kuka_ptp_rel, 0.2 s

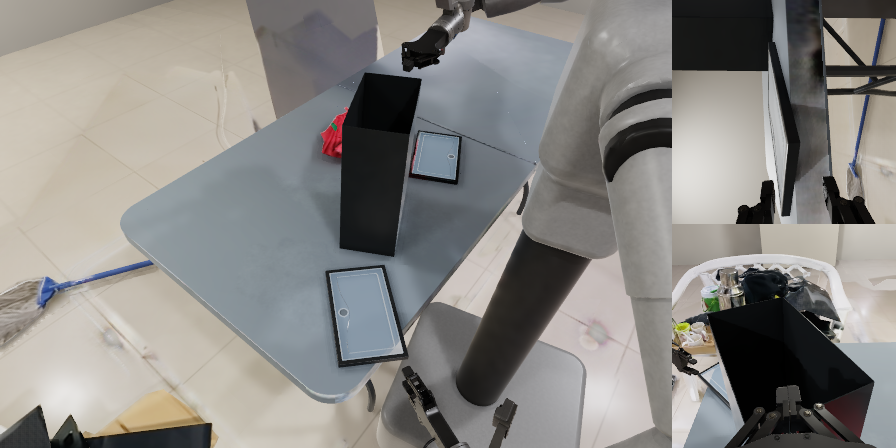R joints 52 81 -75 -98 73 -18 59, 369 -176 356, 17 98 -14, 98 -17 -1, 0. L joints 36 40 19 -56 86 -23 75, 159 300 8, 75 -65 -12, -15 1 -99, 39. Camera 129 663 770, 30 -63 -72, -90 -43 0

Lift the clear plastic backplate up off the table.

L: PTP_REL {A1 -0.82, A2 0.57, A3 0.63, A4 0.24, A5 2.42, A6 2.46, A7 0.06}
L: GRIP(38.4)
